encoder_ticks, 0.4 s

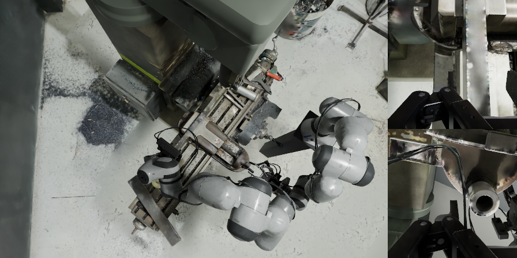R joints 92 44 11 -126 -81 81 162, 165 127 15, 100 1 0, -1 98 -17, 54. L joints 4 22 9 -113 -44 118 -50, 581 309 89, 0 -57 -82, -100 -1 0, 53. Camera 414 355 1410, 11 -14 -98, -79 -61 0
3097,2549,2175,613,1122,2967,3891,54,2095,2293,2150,759,1551,3389,1482,53

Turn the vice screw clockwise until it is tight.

done
